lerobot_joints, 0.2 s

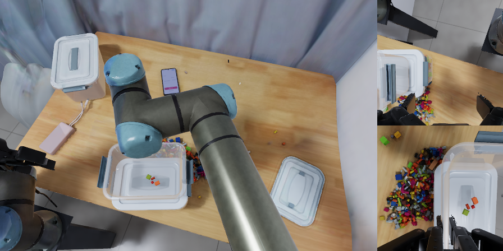R joints 122 -89 97 -93 -89 286, 328 14 264, -8 -3 -100, -95 -29 9, 12. L joints 29 -155 130 -88 -95 -78, 175 260 303, 11 -38 -92, -26 88 -39, 88. Camera 100 -175 897, 46 13 -88, 27 -96 0
{"right_j1.pos": 121.7, "right_j2.pos": -89.5, "right_j3.pos": 96.8, "right_j4.pos": -93.2, "right_j5.pos": -89.1, "right_j6.pos": 285.6, "right_grip.pos": 13, "left_j1.pos": 28.8, "left_j2.pos": -155.5, "left_j3.pos": 129.9, "left_j4.pos": -87.8, "left_j5.pos": -95.2, "left_j6.pos": -78.1, "left_grip.pos": 100}

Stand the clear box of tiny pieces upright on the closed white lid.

{"right_j1.pos": 122.4, "right_j2.pos": -88.9, "right_j3.pos": 96.8, "right_j4.pos": -93.8, "right_j5.pos": -88.9, "right_j6.pos": 286.4, "right_grip.pos": 0, "left_j1.pos": 28.8, "left_j2.pos": -155.5, "left_j3.pos": 129.9, "left_j4.pos": -87.8, "left_j5.pos": -95.2, "left_j6.pos": -78.1, "left_grip.pos": 100}
